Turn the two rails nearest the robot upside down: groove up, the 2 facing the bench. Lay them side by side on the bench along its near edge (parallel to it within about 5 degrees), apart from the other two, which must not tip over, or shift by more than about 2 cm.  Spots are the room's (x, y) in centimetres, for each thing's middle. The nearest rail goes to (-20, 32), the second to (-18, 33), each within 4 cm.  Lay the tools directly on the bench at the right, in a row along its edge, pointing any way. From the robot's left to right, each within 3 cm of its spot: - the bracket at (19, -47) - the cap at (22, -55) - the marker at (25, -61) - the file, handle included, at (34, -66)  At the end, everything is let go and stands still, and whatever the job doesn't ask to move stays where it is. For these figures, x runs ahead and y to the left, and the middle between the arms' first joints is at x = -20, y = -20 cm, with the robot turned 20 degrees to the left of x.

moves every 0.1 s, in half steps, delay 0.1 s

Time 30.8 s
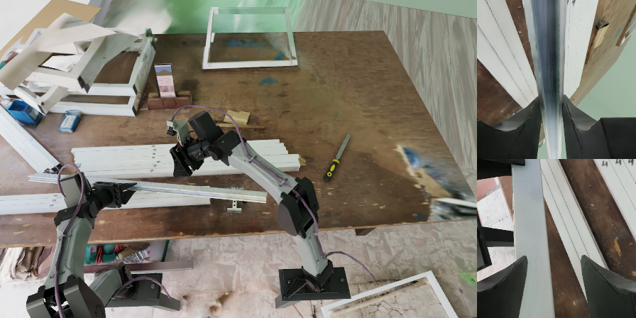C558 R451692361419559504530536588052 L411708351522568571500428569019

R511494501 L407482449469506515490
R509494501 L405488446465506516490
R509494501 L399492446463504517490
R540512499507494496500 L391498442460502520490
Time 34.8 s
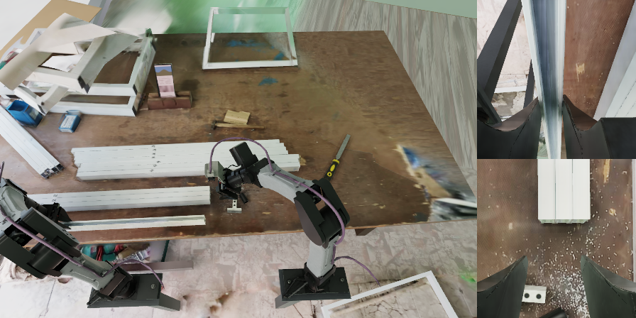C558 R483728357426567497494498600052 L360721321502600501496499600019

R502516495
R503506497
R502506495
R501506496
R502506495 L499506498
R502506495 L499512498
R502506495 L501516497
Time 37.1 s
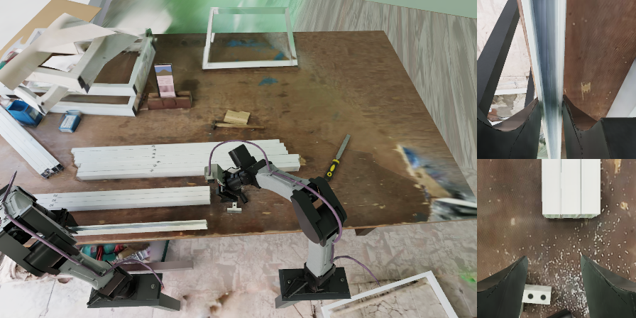C558 R484731356428569495494500600052 L361732320503600500496500600019

L500520500
L500518500
L500518500
L498518501
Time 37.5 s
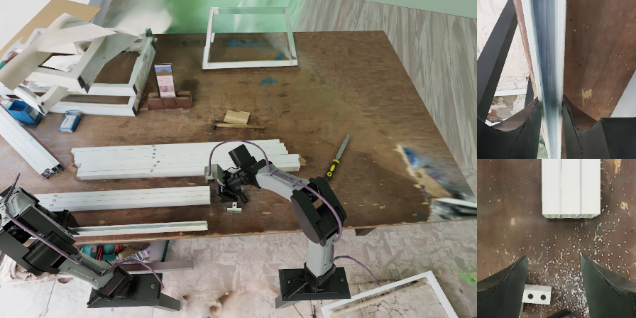C558 R484731356428569495494500600052 L361734320503600500496500600019

L500518500
L502520499
L504520499
L506520500
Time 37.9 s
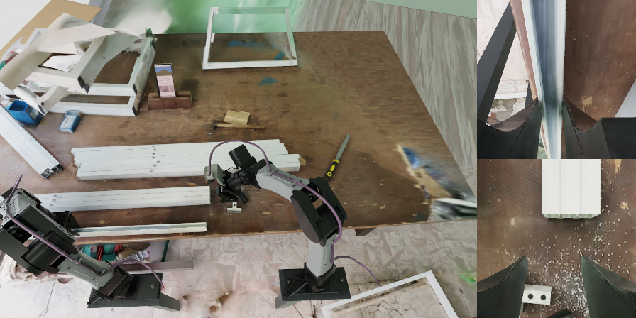C558 R484731356428569495494500600052 L360737320501600500496500600019

L506522500
L508522499
L500500500500500500490
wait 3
R494502500500500500485 L501500502502500499514
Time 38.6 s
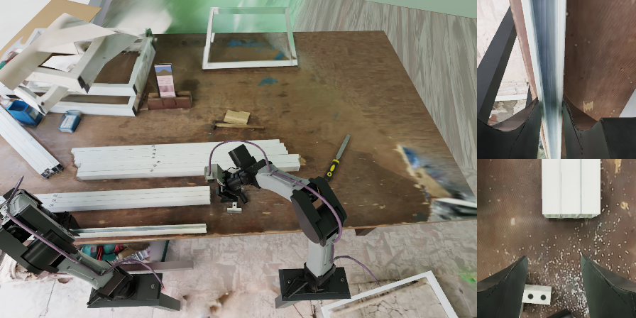C558 R484731356428569495494500600052 L360738320500600500497500600019

R487504500500500500485 L501500502502500499514
R480508503500500500491 L501488502502500499513
R474506505 L501474502
R472502510 L497442503
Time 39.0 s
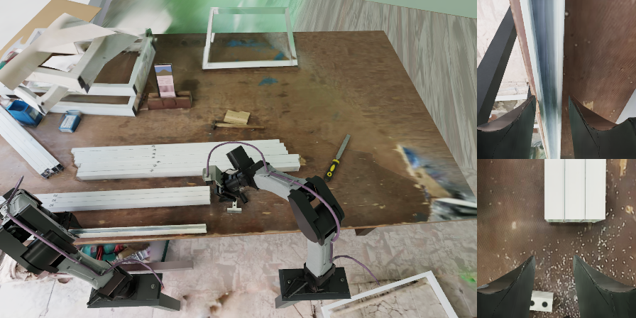C558 R482733355429570494493501600037 L360738320501600499497501600032

R468496513 L489410510504500505500
R464490519505502502500 L483382537510500509500
R461484522506502504500 L485372556510502511500
R461484522506502504500 L496404594511504509506
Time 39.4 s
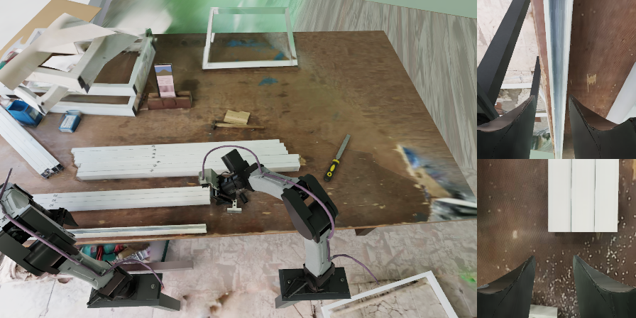C558 R479737354430571492493503600037 L361725319505600497497504600032

R460484520506504504500 L509440626511504507506
R462486519506504504500 L515506613507502502500
R466484518506502504500 L517554587
R475482519506502504500 L510560549502494495500
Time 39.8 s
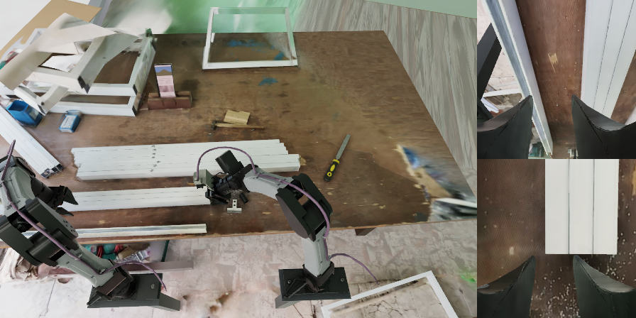C558 R475738354430571493493503600037 L362717333501600500503500600037

R482478521506502506500 L512554523500494494500
R484476520506502506500 L513534508498494494500
R483474518506502506500 L511520509
R485476518506500506500 L510510509
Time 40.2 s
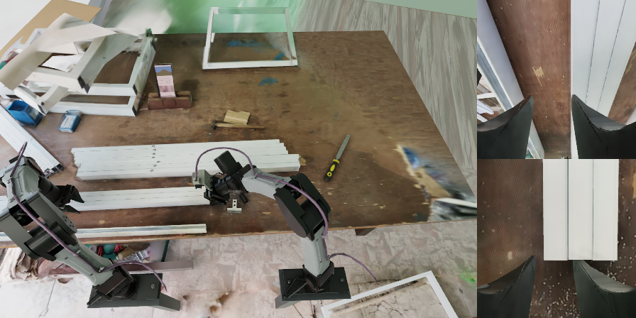C558 R474739355430571493494503600036 L362725338501600501501499600037

R485476518506500506500 L510510509
R485476518506500506500 L510510509
R485476518506500506500 L510510509
R485476518506500506500 L510510509
R485476518506500506500 L510510509
